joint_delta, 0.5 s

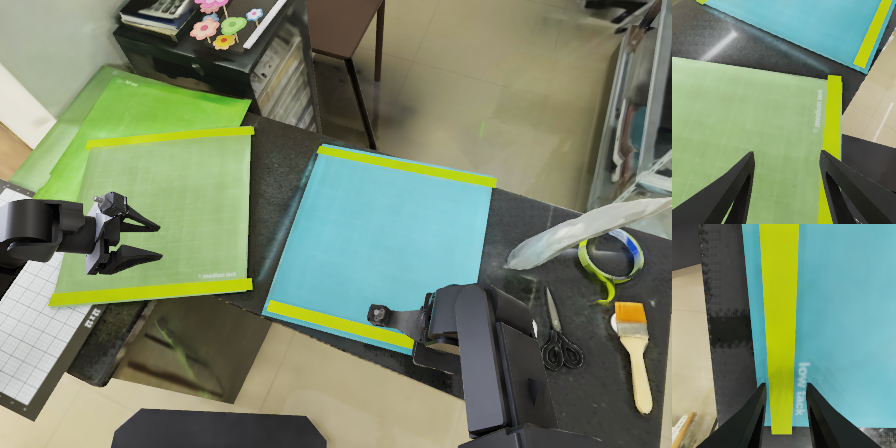R joints -8 66 20 -80 -15 72 35, 283 -505 20, 1 1 -100, 98 -21 1, 30. L joints 25 -8 -31 88 32 -40 -65, 414 -50 89, 21 -68 -70, -96 -29 0, 50. Camera 148 -394 721, 44 7 -90, 5 -100 -5

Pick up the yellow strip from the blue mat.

R496501526507507486488501 L500500500500500500500501
